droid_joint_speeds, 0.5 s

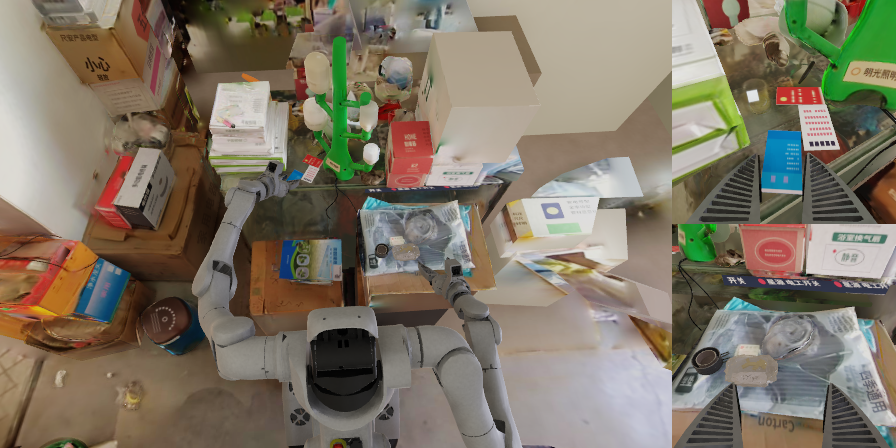R joints -105 -18 33 -147 31 -47 9, 364 -360 10, 76 7 -64, 9 -100 -1, 97. L joints 9 30 32 -74 -30 51 -19, 758 151 21, 62 -37 -69, -51 -86 0, 49. Camera -139 20 1303, 47 -3 -88, -6 -100 -1

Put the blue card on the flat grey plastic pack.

[0.00, 0.00, 0.00, 0.00, 0.00, 0.00, 0.00, 0.18, 0.00, 0.00, 0.00, 0.01, 0.00, -0.01, -0.01, 0.62]
